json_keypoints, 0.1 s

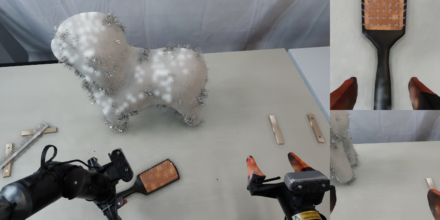R 177 -302 172, 97 -4 -24, -6 -100 -7, 99. L 187 80 63, 11 -32 -94, -94 -35 0, 55. Camera 1 0 701, 55 -11 -83, -14 -99 3
{"right": {"points": [60.2, -297.3, 201.5, 180.1, -242.8, 176.9, 173.0, -361.5, 168.0]}, "left": {"points": [172.9, 118.0, 176.4, 151.3, 66.8, 63.5, 221.9, 92.8, 63.3]}}

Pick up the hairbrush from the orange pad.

{"left": {"points": [173.8, 113.4, 147.9, 154.2, 62.7, 34.6, 223.8, 89.5, 35.2]}}
